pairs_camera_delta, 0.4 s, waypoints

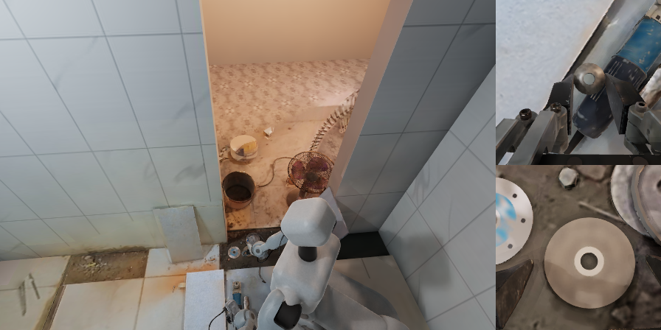R 6 620 1888, -23 33 92, 87 -36 35, 97. L -100 833 1469, -29 37 88, 77 -46 44, 27. Camera 1768, 0 -70 -72

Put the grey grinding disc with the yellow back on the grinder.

R: position x=+2 y=+4 z=+3 rotation rx=-0.1 ry=+0.1 rz=-0.1 grip=-35 | L: position x=+0 y=+0 z=+0 grip=-15
